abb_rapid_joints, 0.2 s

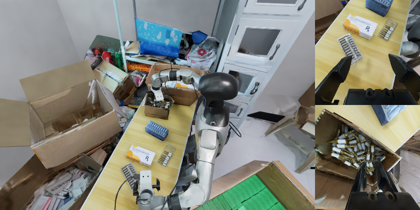R joints -81 -57 81 41 4 -31 70, 344 -209 133, 6 7 -100, 80 60 10, 17. L joints 1 78 -2 27 -36 -15 -83, 214 285 115, 24 -68 -69, -94 -35 2, 82. Camera 92 515 920, 21 -65 -74, -95 -31 0
T_ROB_R: MoveAbsJ [-80.5,-56.5,80.6,41.5,3.9,-31.2,70.3], vmax, fine, tool0;
T_ROB_R: g_MoveTo 16.6;
T_ROB_L: MoveAbsJ [0.6,77.6,-2.2,26.7,-36.0,-15.2,-82.7], vmax, fine, tool0;
T_ROB_L: g_MoveTo 81.7;

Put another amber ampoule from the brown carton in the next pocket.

T_ROB_R: MoveAbsJ [-80.5,-55.5,80.3,47.2,3.6,-34.8,69.9], vmax, fine, tool0;
T_ROB_R: g_MoveTo 17.6;
T_ROB_L: g_MoveTo 82.2;
